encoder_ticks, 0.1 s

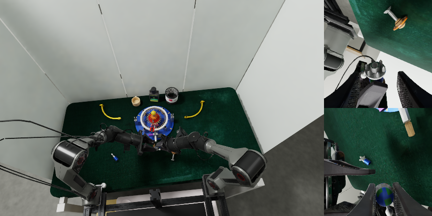R joints 36 78 -29 80 28 -7, 186 -45 158, 20 72 -66, -34 -58 -74, 19. L joints -30 99 -43 -81 57 -72, 188 -6 159, -21 -84 -50, 91 2 -41, 43. Camera -141 -42 1051, 53 -3 -85, -8 -100 -1
2459,2932,1723,2957,2364,1966,19,1712,3177,1563,1125,2694,1224,43

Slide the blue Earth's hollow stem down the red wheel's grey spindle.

2459,2932,1723,2957,2364,1966,8,1776,3142,1566,1199,2739,1188,44
